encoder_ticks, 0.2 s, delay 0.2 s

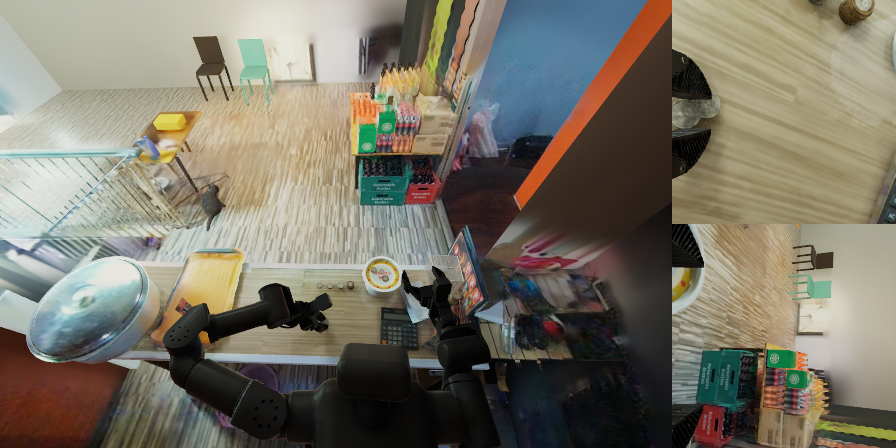R joints 2 -8 -11 -159 -21 77 0, 478 -222 219, 96 14 -25, 15 -99 1, 105. L joints -96 69 -108 -134 74 53 -5, 335 149 18, 14 -40 -90, -94 -34 0, 25. Camera -42 60 1149, 62 3 -78, 1 -100 -3
2067,1952,1923,238,1810,2922,2047,105,954,2828,824,518,2887,2654,1992,25

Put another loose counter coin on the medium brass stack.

2067,1952,1923,238,1810,2922,2047,105,930,2747,855,603,2928,2670,1968,21
